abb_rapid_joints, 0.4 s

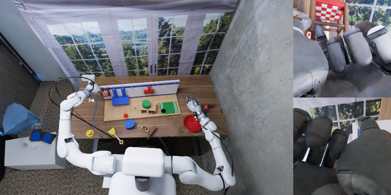R joints -82 -58 16 -109 -96 1 -23, 571 -387 274, 91 -30 -27, -41 -63 -66, 20, tips -53 -143 241, -51 -169 241, -21 -128 155, -1 -126 152, 16 -134 143. L joints 38 61 -12 -95 61 -56 -34, 599 429 300, 39 51 -77, 89 -43 17, 6, tips -65 165 212, -67 180 213, -33 154 119, -11 157 116, 4 170 108. Camera -157 -15 1381, 55 0 -83, 1 -100 0
T_ROB_R: MoveAbsJ [-82.4,-58.4,16.5,-109.4,-95.5,1.0,-23.0], vmax, fine, tool0;
T_ROB_R: g_MoveTo 19.5;
T_ROB_R: Set_thumb [-53.2,-143.5,240.9];
T_ROB_R: Set_index [-50.6,-168.9,241.0];
T_ROB_R: Set_middle [-20.8,-128.2,154.7];
T_ROB_R: Set_ring [-0.7,-126.2,151.8];
T_ROB_R: Set_little [15.8,-133.6,143.1];
T_ROB_L: MoveAbsJ [37.8,60.6,-12.2,-94.6,61.0,-56.1,-33.6], vmax, fine, tool0;
T_ROB_L: g_MoveTo 6.4;
T_ROB_L: Set_thumb [-65.4,165.2,211.9];
T_ROB_L: Set_index [-66.6,179.6,212.6];
T_ROB_L: Set_middle [-33.3,154.1,119.1];
T_ROB_L: Set_ring [-11.1,157.0,116.4];
T_ROB_L: Set_little [4.3,169.8,107.6];

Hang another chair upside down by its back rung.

T_ROB_R: g_MoveTo 21.8;
T_ROB_R: Set_thumb [-53.0,-143.8,240.8];
T_ROB_R: Set_index [-50.4,-168.4,240.8];
T_ROB_L: MoveAbsJ [38.1,55.1,-13.3,-106.6,46.6,-36.1,-52.7], vmax, fine, tool0;
T_ROB_L: g_MoveTo 0.0;
T_ROB_L: Set_thumb [-65.7,164.7,212.1];
